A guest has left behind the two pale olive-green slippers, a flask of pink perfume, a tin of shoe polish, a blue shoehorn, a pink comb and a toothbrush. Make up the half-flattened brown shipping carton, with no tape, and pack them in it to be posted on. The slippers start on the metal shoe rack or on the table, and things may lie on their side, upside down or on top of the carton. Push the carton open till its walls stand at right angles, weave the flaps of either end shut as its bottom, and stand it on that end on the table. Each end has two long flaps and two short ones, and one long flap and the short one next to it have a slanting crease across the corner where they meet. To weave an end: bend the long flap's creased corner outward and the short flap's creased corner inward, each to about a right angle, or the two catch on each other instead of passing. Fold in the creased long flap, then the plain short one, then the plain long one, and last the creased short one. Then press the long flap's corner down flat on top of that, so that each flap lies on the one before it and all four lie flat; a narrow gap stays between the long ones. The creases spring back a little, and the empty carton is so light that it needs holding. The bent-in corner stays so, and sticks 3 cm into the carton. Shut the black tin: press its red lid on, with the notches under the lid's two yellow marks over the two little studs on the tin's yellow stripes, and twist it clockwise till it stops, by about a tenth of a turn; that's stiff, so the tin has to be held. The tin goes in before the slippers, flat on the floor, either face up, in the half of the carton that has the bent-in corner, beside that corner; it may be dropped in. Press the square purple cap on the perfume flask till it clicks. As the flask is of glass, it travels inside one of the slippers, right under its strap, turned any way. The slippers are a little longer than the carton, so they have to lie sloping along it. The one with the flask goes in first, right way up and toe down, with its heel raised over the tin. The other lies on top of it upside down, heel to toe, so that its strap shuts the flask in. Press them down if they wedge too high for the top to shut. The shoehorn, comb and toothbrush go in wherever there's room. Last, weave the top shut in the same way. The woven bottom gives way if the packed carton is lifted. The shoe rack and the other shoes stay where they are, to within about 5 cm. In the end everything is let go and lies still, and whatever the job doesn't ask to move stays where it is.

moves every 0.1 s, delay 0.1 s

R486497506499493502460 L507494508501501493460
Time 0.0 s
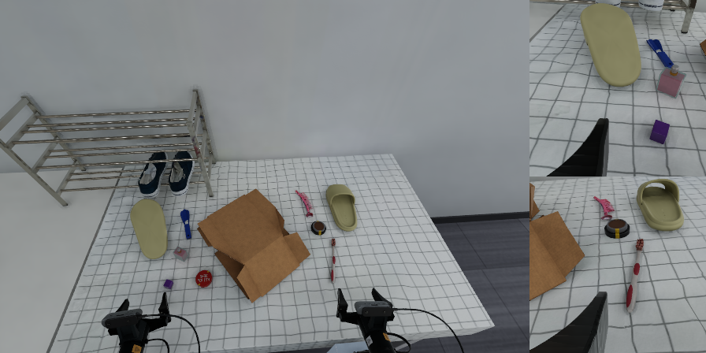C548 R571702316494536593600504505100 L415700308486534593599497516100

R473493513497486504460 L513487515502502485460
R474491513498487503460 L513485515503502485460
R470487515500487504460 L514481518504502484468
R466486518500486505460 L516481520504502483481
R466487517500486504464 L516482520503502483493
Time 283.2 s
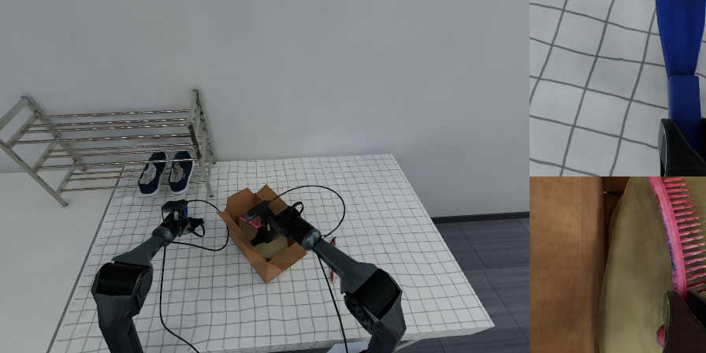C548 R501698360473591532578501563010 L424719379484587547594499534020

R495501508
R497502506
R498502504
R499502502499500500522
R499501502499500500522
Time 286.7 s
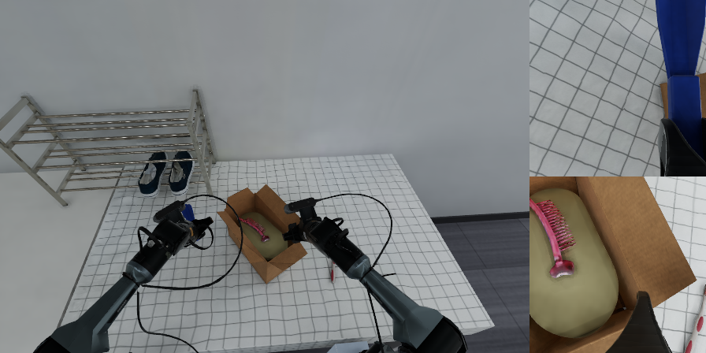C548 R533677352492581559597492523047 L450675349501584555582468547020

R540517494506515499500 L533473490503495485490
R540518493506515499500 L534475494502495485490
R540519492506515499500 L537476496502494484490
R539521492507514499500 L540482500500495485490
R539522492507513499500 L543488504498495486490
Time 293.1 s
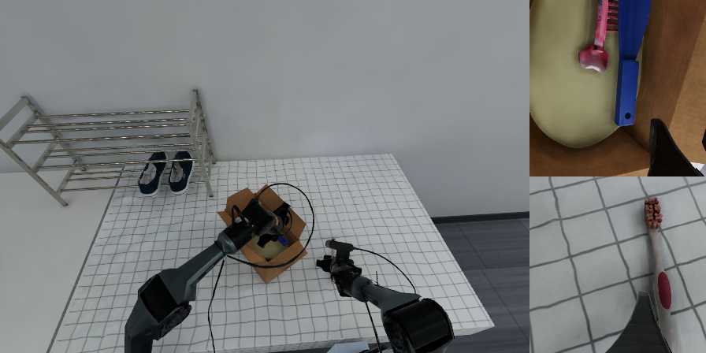C548 R566726350513580559598499480047 L511677356530585543554447565032

R499510500491500504500 L474479494505507504500
R499510499492500503500 L467487492505510507500
R498511500492500503500 L461492490505512509500
R498511500494499503500 L460495488505512510500
R499511500496499502500 L460497485505513510500
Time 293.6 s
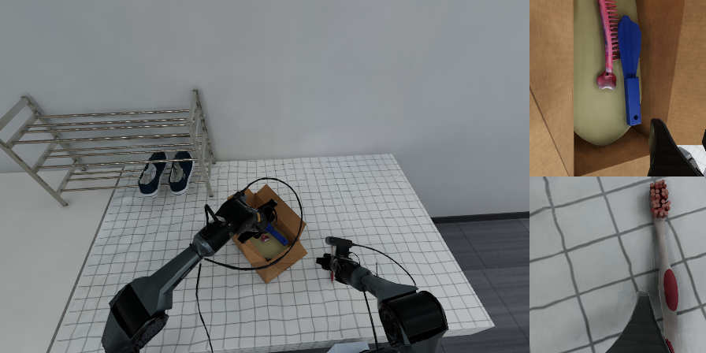C548 R566730350511586549598499480047 L498668353529584545566448554032

R499511499 L461498485505513509500
R499507500 L462500484505513509468
R499504500 L463501483505513509468
R499502499 L464502482505513508483
R499502498500500501460 L464504481505513508500
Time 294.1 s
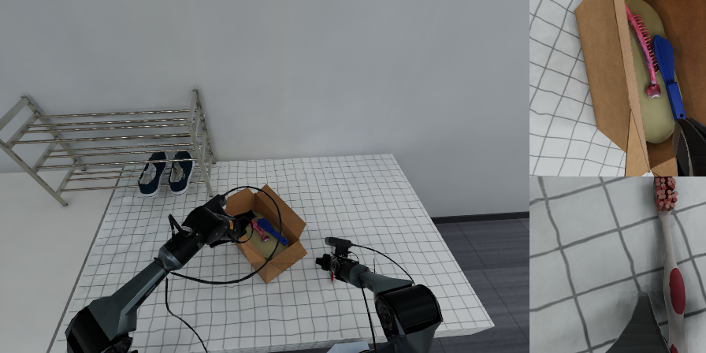C548 R566732350511587548598499480047 L481667344526586545581456538000

R499502498500500501460 L465505480505513508500
R499502498499500501467 L466507480505513509500
R500502497499500501487 L467510480505514509500
R500502497499500500488 L468513479505514509500
R500502498499500500488 L472513481504513508500
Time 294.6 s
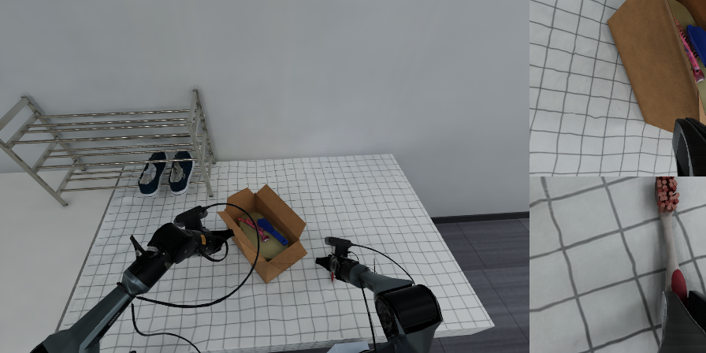C548 R566732350510587549598500480013 L465669334523586545592465520000

R500502498499501501488 L473518484505515509500
R500502498 L473522486505517511500
R500502498 L482518491504513508500
R501501498 L487520500504514508500
R501501498 L489524507505515509500
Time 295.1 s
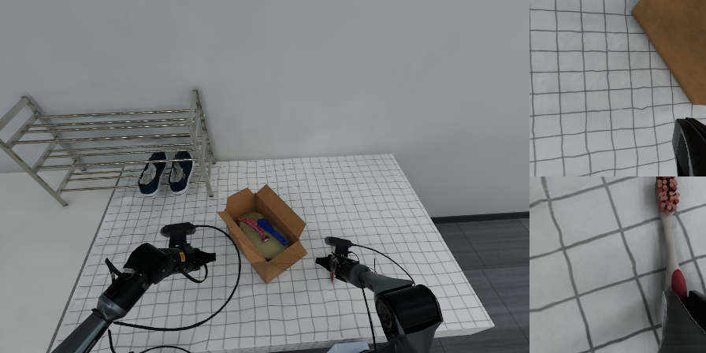C548 R566732350510587549598500480013 L455675327520587544597477500000

R501501498 L492529519505517511500
R501501499 L496530527505517510500
R501501499 L500527530504514508500
L501526527502511507500
L501522523502509506500
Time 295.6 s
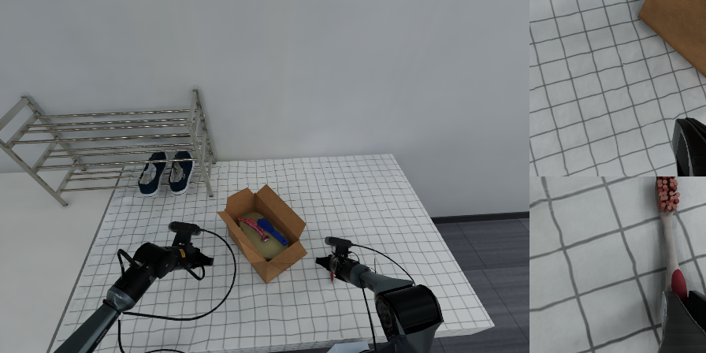C548 R566732350509587548598501480013 L452685336518588544597491477000

L501520519501507504500
L501518516501505503500
L501516514500504503500
L501514511500503502500
L501512510500503502500
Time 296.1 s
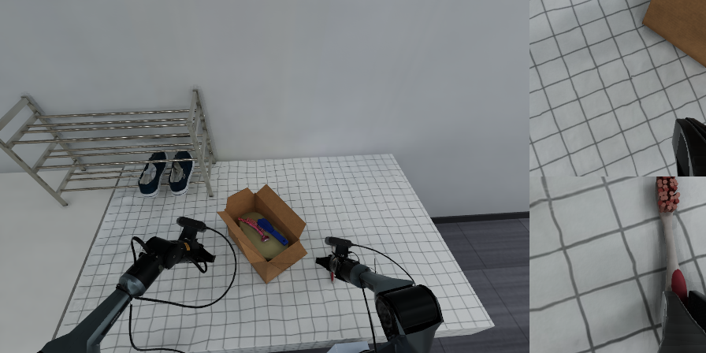C548 R566732350509587548598501480013 L452690341517588544595497470000

L501511510501503502500
L501511510
L501511510500502501500
L501510508
L502507505
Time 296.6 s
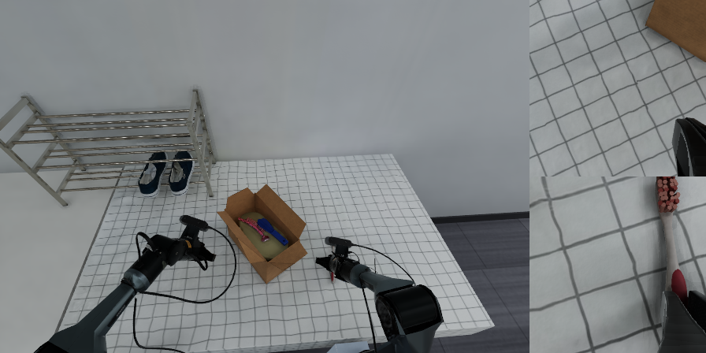C548 R566732350509587548598501480013 L451693344517589543594499466000

L502505504
L502504504
L502504504
L502504504
L502503503
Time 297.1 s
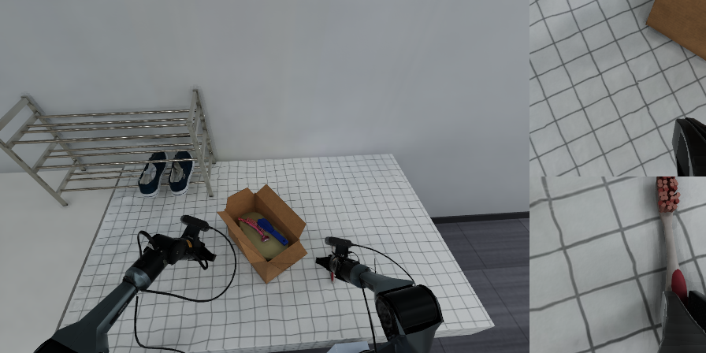C548 R566732350509587548598501480013 L451694344517589543594499466000

L501502502
hold
hold
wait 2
R498477496501500499490
R497454492
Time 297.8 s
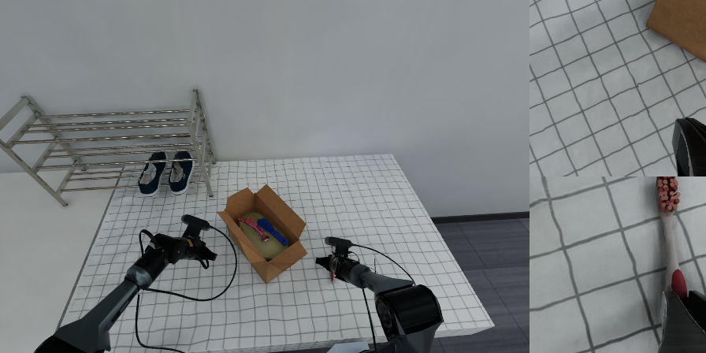C548 R566731349509587548598501479013 L452694345517588544594499466000

R494435490503498498490
R489425493506497498490
R485422490509496499490
R485423485509495500490
R482425478508493502490
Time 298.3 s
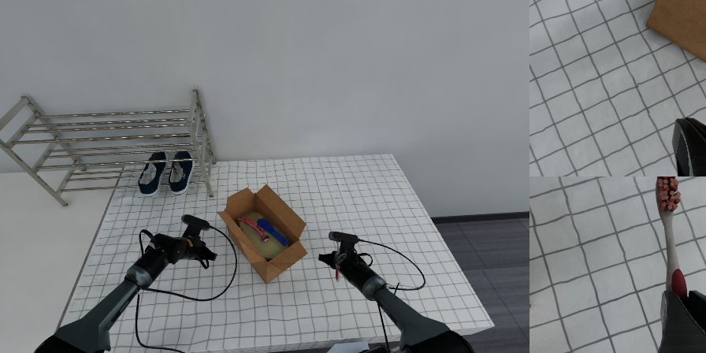C548 R564707342511585551598500479013 L452694345517588544594499466000

R481428473506492503490
R470432476503488505490
R461435480501484507490
R457447493499482507490
R457458502499482506490
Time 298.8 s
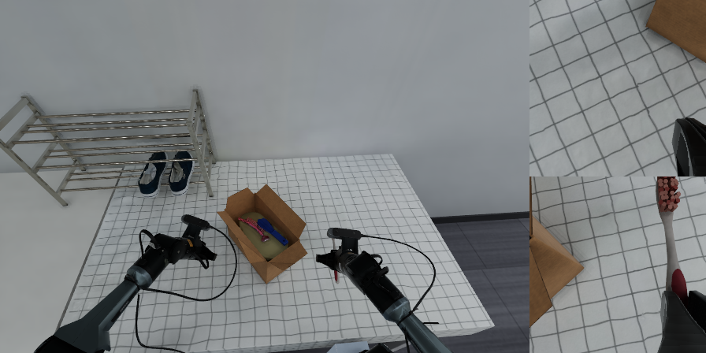C548 R552684333496586552600507495013 L452694345517588544594499466000

R457466509499483506490
R470476508500488503490
R470480512500489503490
R466481516500488504490
R460480520500486505490
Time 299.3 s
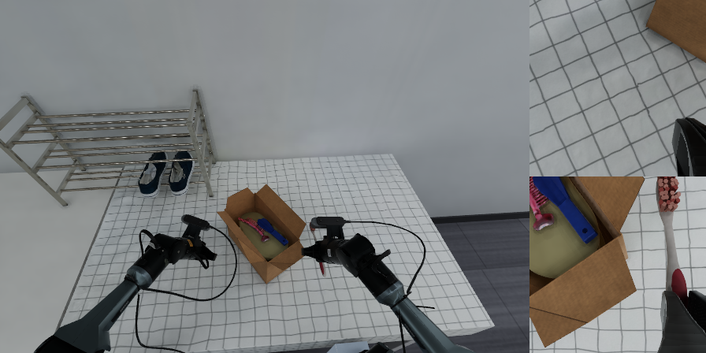C548 R539678337484588545599512510013 L452694345517588544594499466000

R467482516501488504490
R465483517502488504490
R461484519502487505490
R456484522502486506490
R463485517502488505490
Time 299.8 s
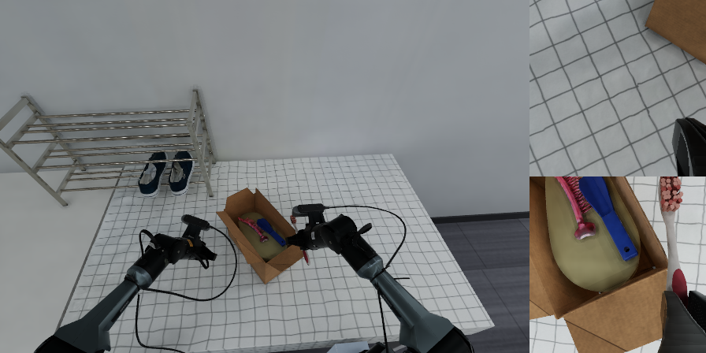C548 R526677344475589537596517523013 L452694345517588543594499466000

R462486517502488505490
R460488518502487506490
R455489520502486507490
R465489515503489505490
R464491515503489505490
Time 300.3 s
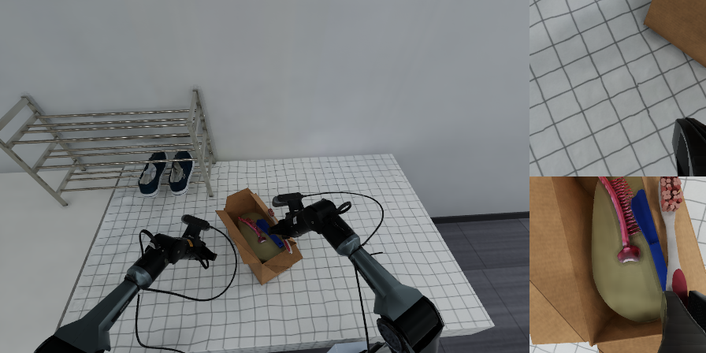C548 R512678351464588530590524536013 L452694345517588543594499466000

R461492516503487506490
R455493518503485507490
R464493512503488506490
R466501510501489504490
R468508511500490503490
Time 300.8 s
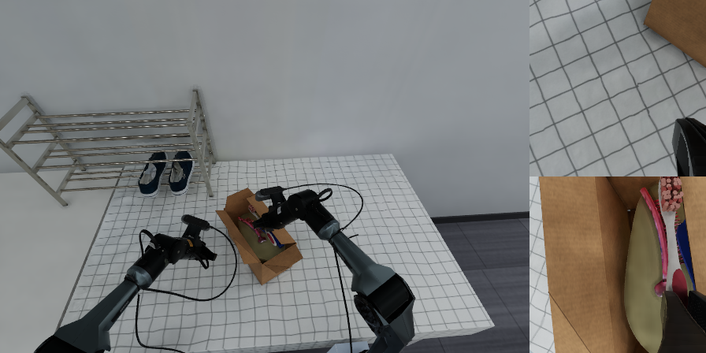C548 R499681357456587522583530547013 L452694345517588543594499466000

R471507511500490503490
R480512506498493500490
R488513502498496498490
R493512500498497497490
R494508500499498497490
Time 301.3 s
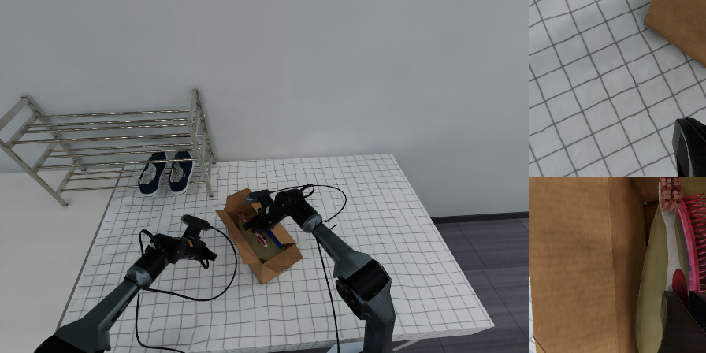C548 R493692359456589512580533550013 L452694345517588543594499466000

R495505500500498498490
R497504501500499498490
R499503503501499498490
R499502503501499498490
R499502503501499497490
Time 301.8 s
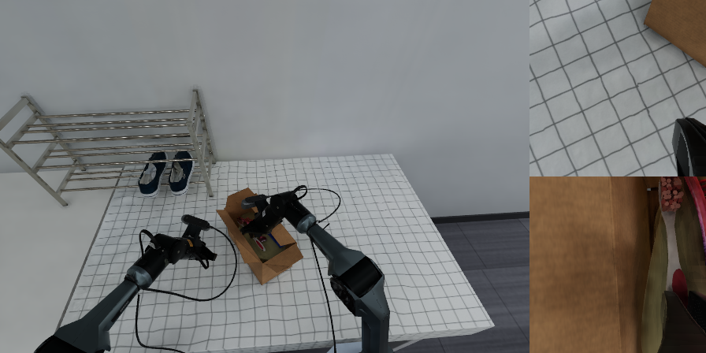C548 R491697357458591508581533549013 L452694345517588543594499466000

R500502503501499497490
R500502503501499498490
R500499504
R500498504
R500497504
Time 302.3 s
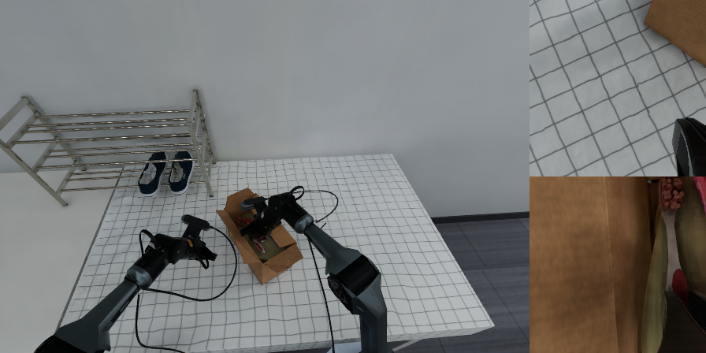C548 R491699357460591506581533549013 L452694345517588543594499466000

R500498504502499498514
R500497504502499498513
R501497504502499498509
R501495504
R501494504
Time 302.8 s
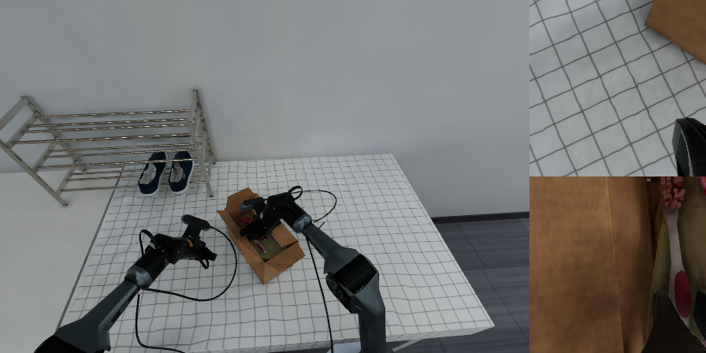C548 R491700357461592505581531549024 L452694345517588543594499466000

R500494503
R500496501
R500497500
R499498499
hold
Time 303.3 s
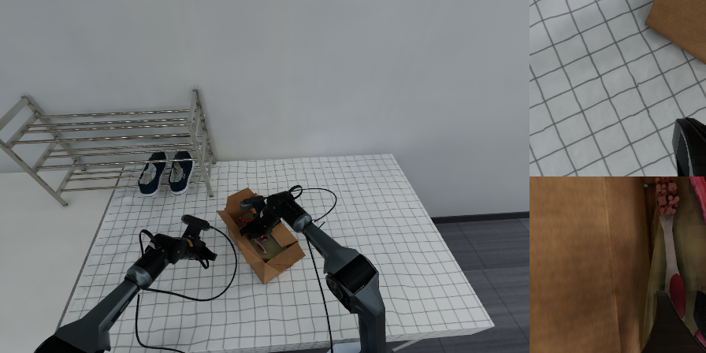C548 R491699358462592507581530550024 L452694345517588543594499466000

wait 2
R500475500506500505500 L509481508503503499500
R499450501511500510500 L518462516506507497500
R504435498514503513500 L525445521509510496500
R508431496514505514500 L529440520510513496500
R519441486510512514500 L534445519508516497500
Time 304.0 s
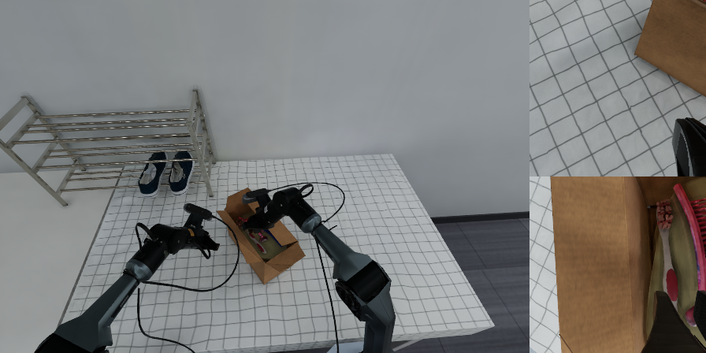C548 R493681358453586519579531553024 L458680352524583550591499459000

R530452477505518513500 L539450519507518497500
R532465473501520513500 L541467518504519498500
R531474475500518512500 L540480516503518499500
R527480478501516510500 L537490514502517500500
R527484478501515510510 L536503512500516501500
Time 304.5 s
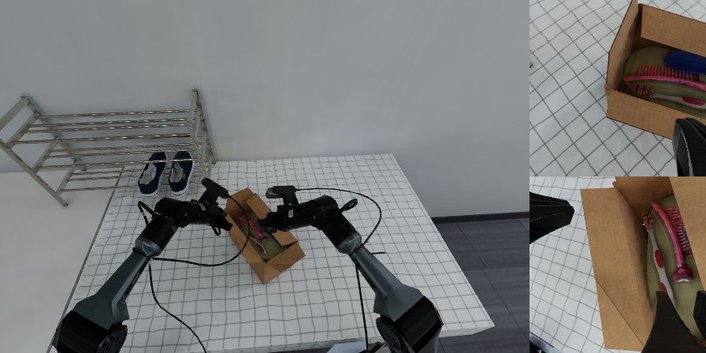C548 R505665348447577535584542536024 L472667362538579549579500439000

R528486476501516511510 L535513511498516502500
R527488477501515510505 L533519509497515502500
R526491477501515510500 L530524507497514502500
R526494477501515511500 L528528505497514502500
R526496477501515511500 L527529504497513503500
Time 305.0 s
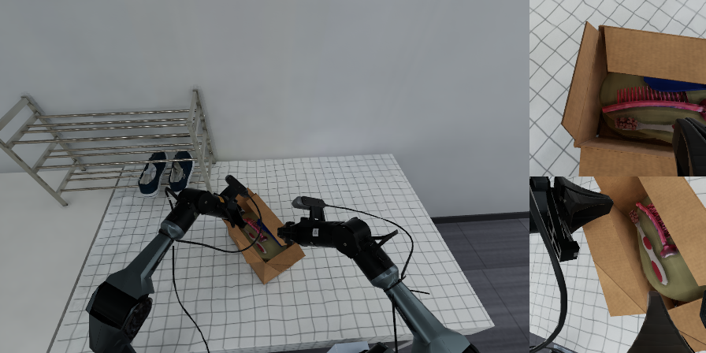C548 R517660337445570546583552519033 L484677367544582537566499425000

R527499475502515512500 L519518502498509502500
R528502474502515513500 L512505500499505500500
R524503478502513511500 L506496498
R524507479502514513500 L504493498
R525511478502516515500 L503494497
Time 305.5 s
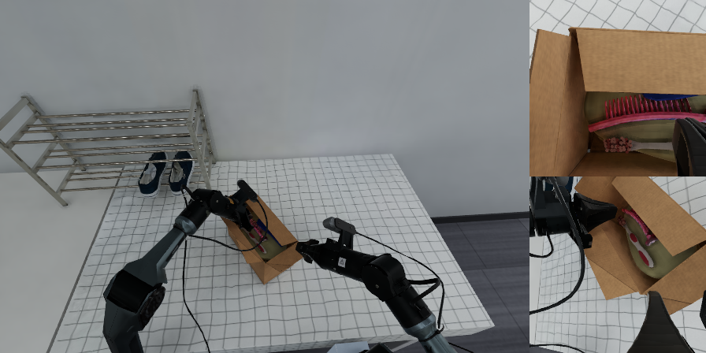C548 R528660326445561557576564504033 L489683368545584532561498421000

R520510484501513512500 L502494498
R518513489501513513500 L502495497
R518517491502515514500 L502496498
R517524497502517517500 L501498498
R514526503502517520500 L500498499
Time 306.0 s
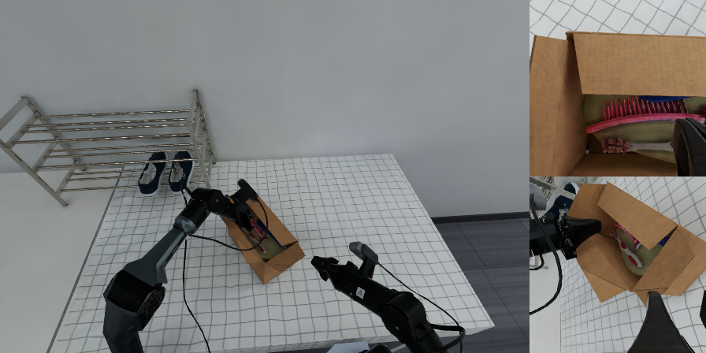C548 R537666319449550570562578490033 L489682368545583531560498420000

R507527513504515521500
R502527520504515521500
R496523522504512521500
R491519519505508519500
R488516516505504515500
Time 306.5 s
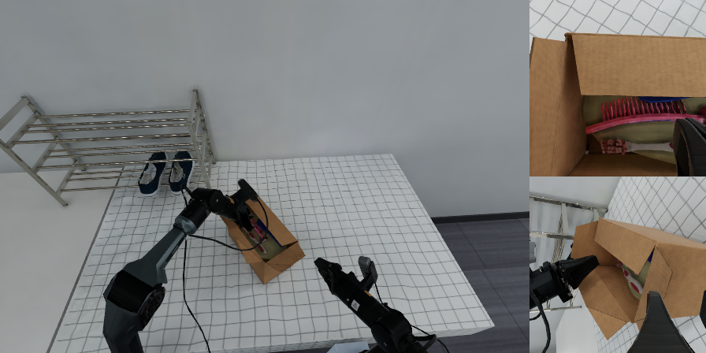C548 R537677326451535580536592482033 L489682368546583532560498420000

R490512511504503511500
R491510506503501510500
R491509503501500509500
R491510501500500509500
R492509500500500508500
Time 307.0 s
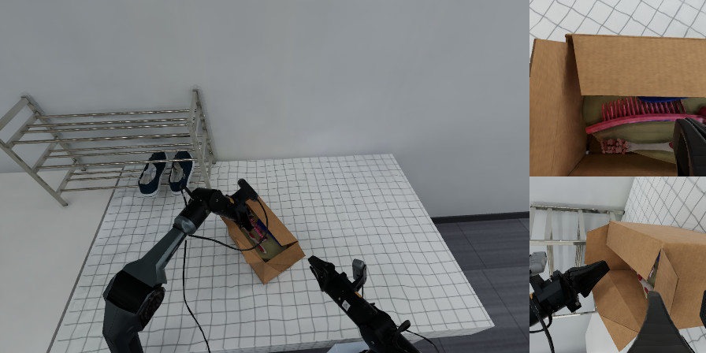C548 R533681328448525582523596485033 L489682368546583532560498420000

R493509500501500508500
R494509500501500508500
R495509500501500507500
R496506500500500505500
R498504500
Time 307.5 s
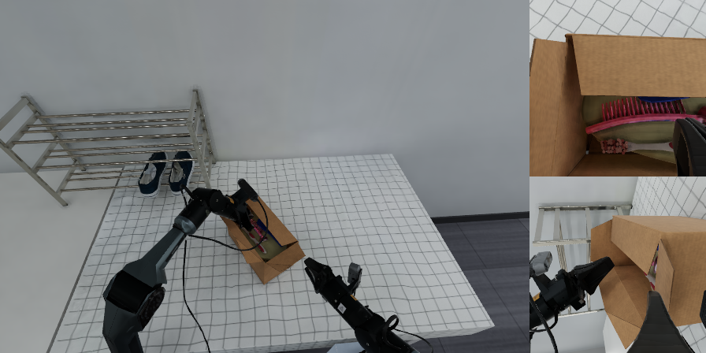C548 R531684328446520581514598485033 L489682368546583532560498420000

R499503500
R500504500
R500504500
R500504500
R500503500
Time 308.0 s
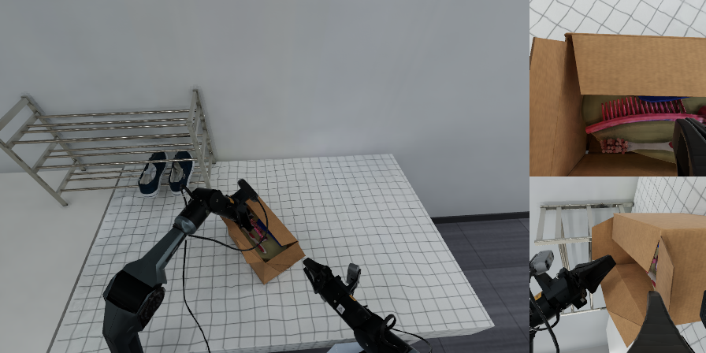C548 R531684328445520581513598485033 L489682368546583531560498420000

hold
hold
hold
hold
R495501508 L504507503
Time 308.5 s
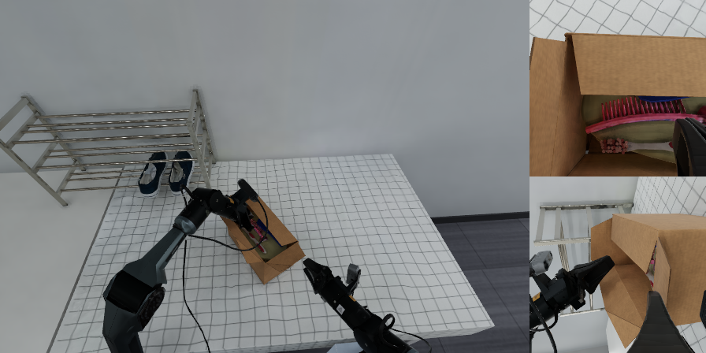C548 R531684328445520581513598485033 L489682368546583531560498420000

R491503514 L507513505
R489501517 L509517506
R491495513 L509515506
R493492513502500502500 L509514505
R494493512 L508513505
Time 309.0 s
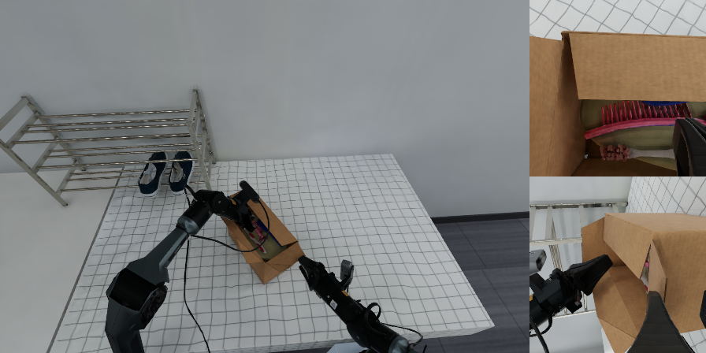C548 R527688332445522581515597484033 L491685369545583531560497420000

R493494512 L508512505
R494494511 L508513504
R494493511 L508512504
R494493511 L508512504
R495493511 L508512504
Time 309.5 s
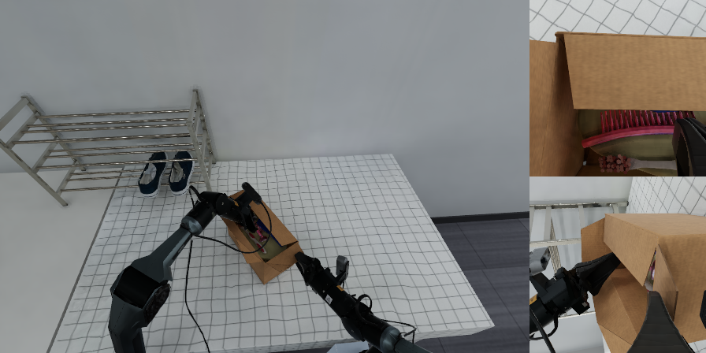C548 R525688336445522580515597483033 L492688370545583531560498420000

R496493509 L506510504
R498493506502500502466 L505507503
R499492504502500502466 L504505502
R499493504502501501481 L504504502
R500499502 L504505502
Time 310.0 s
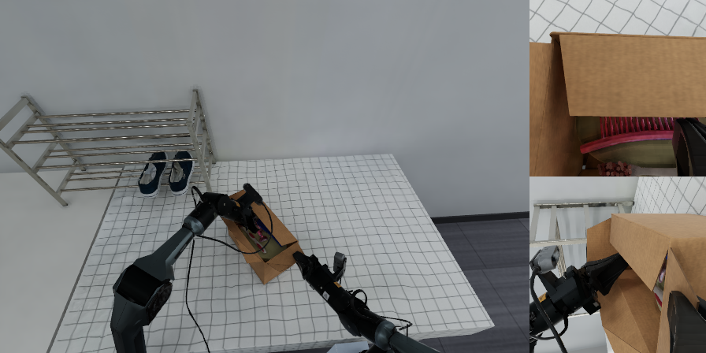C548 R524687338444520581514598486003 L493690370545583531560497420000

L504504502
R501499502 L503504501
L502502501
hold
hold
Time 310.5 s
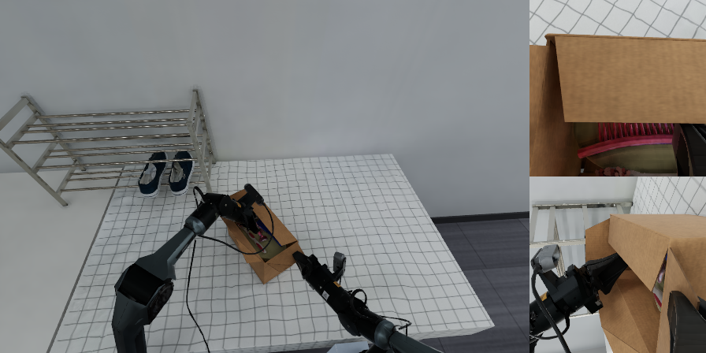C548 R524687338445521581514598485003 L494691371545583531560498420000

hold
hold
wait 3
L504490502502500498500
L508481505504500496500
L512474508506500492500
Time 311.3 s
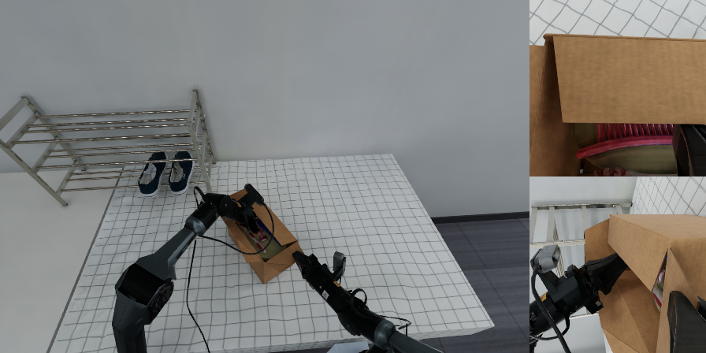C548 R524687338445521581514598485003 L494690371546583532560498420000

L515471510508500489500
L517470512510500486500
L518469514511500485500
L519473515510499487500
L520478516508499490500
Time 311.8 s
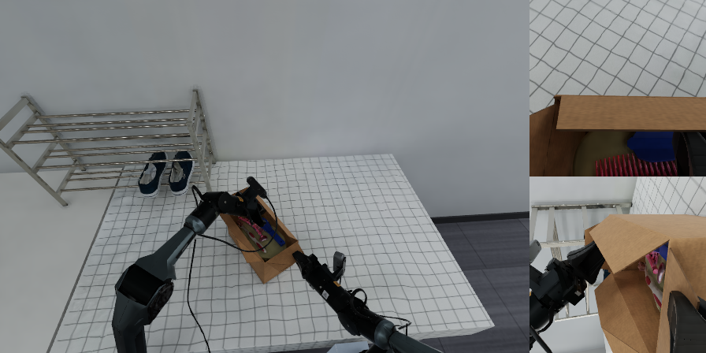C548 R524687338445521581514598485003 L501681376559570540559498419000

L520485516505499494500
L522491516503499496500
L509486498500498499500
L495479480498498501500
L495484465496497504500
